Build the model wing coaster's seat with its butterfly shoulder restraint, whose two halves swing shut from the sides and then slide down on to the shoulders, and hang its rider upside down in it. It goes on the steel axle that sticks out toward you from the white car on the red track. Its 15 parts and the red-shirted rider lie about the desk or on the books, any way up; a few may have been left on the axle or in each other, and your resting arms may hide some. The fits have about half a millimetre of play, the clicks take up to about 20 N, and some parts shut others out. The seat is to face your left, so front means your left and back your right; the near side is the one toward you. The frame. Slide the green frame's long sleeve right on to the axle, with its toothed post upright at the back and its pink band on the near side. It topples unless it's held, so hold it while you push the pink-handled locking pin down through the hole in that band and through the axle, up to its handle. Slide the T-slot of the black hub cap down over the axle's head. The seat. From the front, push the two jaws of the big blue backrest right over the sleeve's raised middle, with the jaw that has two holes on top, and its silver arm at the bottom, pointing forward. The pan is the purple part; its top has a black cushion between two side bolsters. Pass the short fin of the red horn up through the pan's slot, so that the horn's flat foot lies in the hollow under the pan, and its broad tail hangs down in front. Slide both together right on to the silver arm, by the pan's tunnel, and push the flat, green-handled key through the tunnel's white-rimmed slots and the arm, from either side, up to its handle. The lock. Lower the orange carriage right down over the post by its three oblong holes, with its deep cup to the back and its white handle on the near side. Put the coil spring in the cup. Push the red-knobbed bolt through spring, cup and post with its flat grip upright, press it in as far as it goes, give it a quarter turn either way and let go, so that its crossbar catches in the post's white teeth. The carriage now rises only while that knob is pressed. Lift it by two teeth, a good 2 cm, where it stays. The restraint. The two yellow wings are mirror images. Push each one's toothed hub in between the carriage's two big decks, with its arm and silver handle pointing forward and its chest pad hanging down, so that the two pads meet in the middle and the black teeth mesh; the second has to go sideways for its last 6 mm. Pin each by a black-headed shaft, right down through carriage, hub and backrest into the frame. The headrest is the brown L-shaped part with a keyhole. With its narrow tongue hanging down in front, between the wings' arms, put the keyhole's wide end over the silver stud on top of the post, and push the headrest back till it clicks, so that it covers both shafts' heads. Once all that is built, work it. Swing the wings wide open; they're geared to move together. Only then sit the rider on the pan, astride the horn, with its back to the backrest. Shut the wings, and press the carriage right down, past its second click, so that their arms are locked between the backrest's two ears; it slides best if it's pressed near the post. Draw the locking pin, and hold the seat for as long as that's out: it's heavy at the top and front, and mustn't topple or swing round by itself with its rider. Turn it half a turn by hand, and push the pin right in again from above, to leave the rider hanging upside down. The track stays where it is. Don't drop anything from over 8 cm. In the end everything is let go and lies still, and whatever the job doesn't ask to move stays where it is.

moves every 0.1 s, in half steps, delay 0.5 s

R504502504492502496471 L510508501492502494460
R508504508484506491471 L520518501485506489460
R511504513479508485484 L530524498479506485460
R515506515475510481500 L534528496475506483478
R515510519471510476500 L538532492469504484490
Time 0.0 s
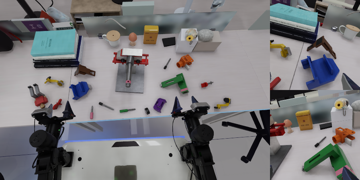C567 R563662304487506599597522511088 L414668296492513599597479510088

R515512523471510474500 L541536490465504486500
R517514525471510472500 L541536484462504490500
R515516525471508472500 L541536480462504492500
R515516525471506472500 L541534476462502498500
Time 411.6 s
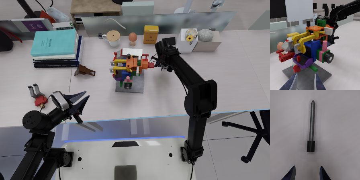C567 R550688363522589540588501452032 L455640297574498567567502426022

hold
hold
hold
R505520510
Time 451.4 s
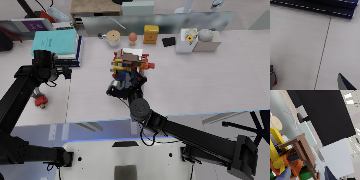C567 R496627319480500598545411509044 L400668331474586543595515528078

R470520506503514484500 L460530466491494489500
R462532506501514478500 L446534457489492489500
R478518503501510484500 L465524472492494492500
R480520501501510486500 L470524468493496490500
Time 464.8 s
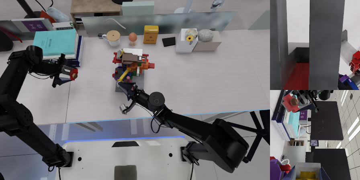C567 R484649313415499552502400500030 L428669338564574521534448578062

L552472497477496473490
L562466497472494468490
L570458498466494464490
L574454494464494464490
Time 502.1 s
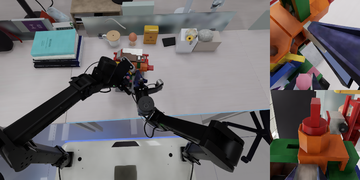C567 R506646329486499599502600501025 L497653321555571545563500423015

L500478500
L500476500
L500472500
L500468500
L500464500
L500466500504500496490
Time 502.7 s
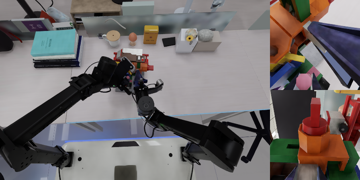C567 R506646329486499599502600501025 L497653321554571544563500423015

L500474500
L500476500
L500474500
L500472500
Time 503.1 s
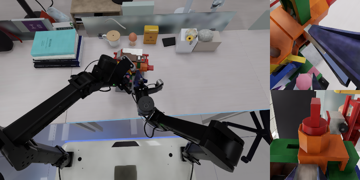C567 R506646329486499599502600501025 L497650321554572544563500423015

L500470500
L500476502
L500478500502500496490
L502478500
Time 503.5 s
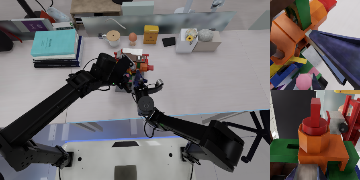C567 R506646329486499599502600501025 L497647321554571544563500423015

L500476500
L500474500
L498484498
L496494496
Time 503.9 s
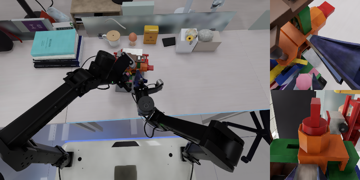C567 R506646329486499599502600501025 L497644321555571545563500423015

L496502496
L498502498
L498502498
L498502498
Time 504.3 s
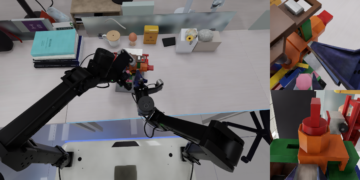C567 R506646329486499599502600501025 L497640321556568546563500422015

hold
hold
hold
hold
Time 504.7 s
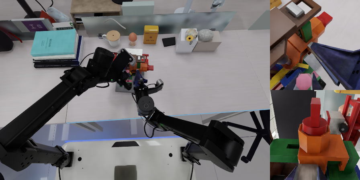C567 R506646329486499599502600501025 L497640321556569546563500422015

R502500502 L480478501
R504502504500502504490 L462454502
R502500504498502498490 L446446503
R500496504498502494490 L438448499500500502490
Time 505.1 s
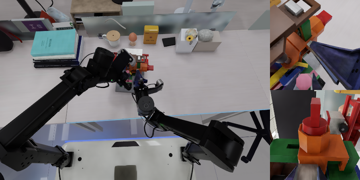C567 R506646329486499599502600501025 L497640321556570545563499422015

R498498504499502490490 L444460497
R496496504499502486490 L442464497
R494494504499502480490 L438464499500504504490
R492494504499502478490 L434460501
R496496504499502486490 L460474496
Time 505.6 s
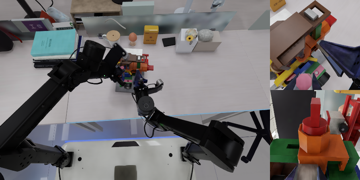C567 R506646329486500599503600500025 L489631322556569546564498423015

R494496504499502482490 L460480492
R490494503499502476490 L448474491
R488494503499502472490 L436464495
R494496504499502482490 L462480494
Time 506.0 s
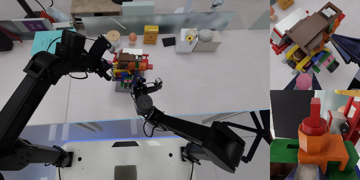C567 R505645329485502599514599500025 L477623323555570546565499424015

R492496504499504478490 L465484488
R488494503499504472490 L451478487500506500490
R490496503499504474490 L453476488
R488496505498504470490 L478490491
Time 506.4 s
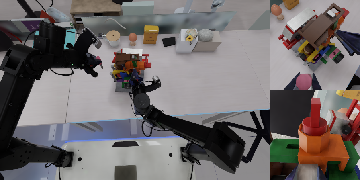C567 R502644329485504599527596500025 L467616323555569546565500424015

R484496505498504464490 L500502492
R480498505498504458490 L502504496
R480498505498504458490 L502504498
R480500505498504458490 L502504498
